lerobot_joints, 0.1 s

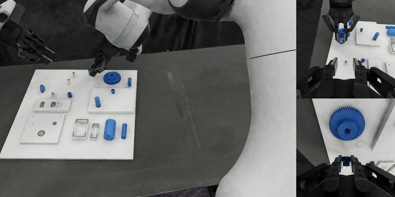R joints 2 45 19 -98 38 149 37, 659 41 51, 7 56 -83, -99 16 2, 20. L joints 8 38 -1 -92 -45 111 83, 655 183 132, -8 -69 -72, -99 11 0, 33. Camera -120 -5 707, 67 -13 -73, -18 -98 1
{"right_j1.pos": 1.9, "right_j2.pos": 45.3, "right_j3.pos": 18.9, "right_j4.pos": -97.8, "right_j5.pos": 38.2, "right_j6.pos": 148.9, "right_j7.pos": 36.8, "right_grip.pos": 23, "left_j1.pos": 8.0, "left_j2.pos": 38.3, "left_j3.pos": -1.4, "left_j4.pos": -92.3, "left_j5.pos": -45.1, "left_j6.pos": 110.7, "left_j7.pos": 82.7, "left_grip.pos": 39}

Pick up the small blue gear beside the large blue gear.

{"right_j1.pos": -4.6, "right_j2.pos": 46.0, "right_j3.pos": 25.6, "right_j4.pos": -101.5, "right_j5.pos": 44.3, "right_j6.pos": 151.9, "right_j7.pos": 26.5, "right_grip.pos": 0, "left_j1.pos": 7.2, "left_j2.pos": 39.8, "left_j3.pos": -2.8, "left_j4.pos": -93.3, "left_j5.pos": -47.7, "left_j6.pos": 114.1, "left_j7.pos": 82.8, "left_grip.pos": 39}
